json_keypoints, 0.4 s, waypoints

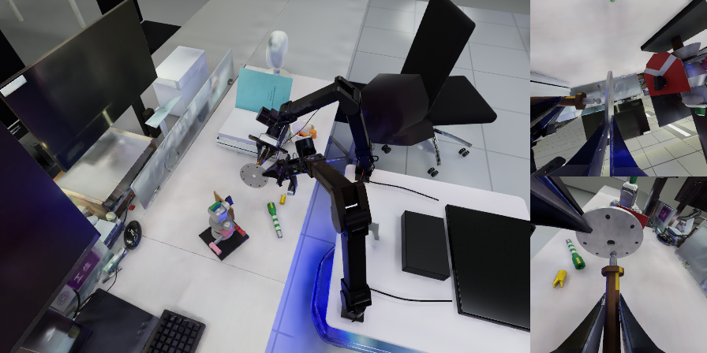R 421 -139 108, 18 89 -42, 97 -9 24, 18. L 375 -46 156, 87 10 -48, 2 97 24, 4. Camera 201 627 1023, 16 -60 -79, -97 -26 0
{"right": {"points": [399.1, -245.8, 159.4, 402.6, -137.7, 104.0, 439.1, -140.9, 112.9]}, "left": {"points": [271.1, -58.4, 214.1, 375.7, -34.6, 158.9, 375.2, -57.8, 153.1]}}

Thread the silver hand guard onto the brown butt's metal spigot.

{"right": {"points": [397.6, -245.1, 158.7, 408.8, -137.3, 106.1, 428.2, -139.0, 110.7]}, "left": {"points": [275.1, -63.7, 211.6, 379.6, -41.8, 156.0, 379.2, -61.2, 151.1]}}
